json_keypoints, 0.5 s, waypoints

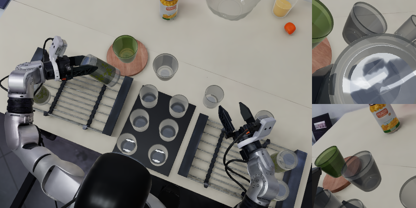R 346 -166 192, 73 69 -5, 56 -64 -53, 77. L 326 252 177, 62 -73 -27, -52 -65 56, 54. Camera 41 -69 1020, 27 11 -95, 38 -93 0
{"right": {"points": [259.0, -248.7, 198.5, 318.9, -135.5, 217.7, 373.4, -197.4, 166.1]}, "left": {"points": [251.7, 339.8, 209.9, 307.1, 227.8, 197.6, 345.4, 275.7, 156.4]}}

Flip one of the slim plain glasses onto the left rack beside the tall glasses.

{"right": {"points": [273.9, -317.1, 189.5, 349.8, -226.6, 136.6, 382.7, -316.3, 119.4]}, "left": {"points": [229.7, 427.9, 232.9, 303.9, 369.5, 157.0, 314.4, 400.8, 150.7]}}
